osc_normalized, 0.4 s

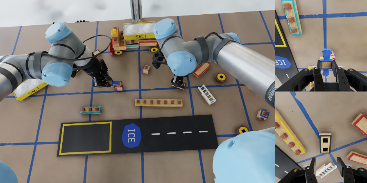R 557 -208 73, -17 -35 -92, 90 -43 0, 53. L 559 135 96, -10 -32 -94, 99 -5 -9, 31. Camera 197 -27 807, 40 4 -92, -3 -100 -6

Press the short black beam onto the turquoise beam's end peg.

[0.000, 0.000, 0.000, 0.000, 0.000, 0.000, -0.21, -0.003, 0.000, 0.005, -0.006, -0.002, 0.001, 1.00]
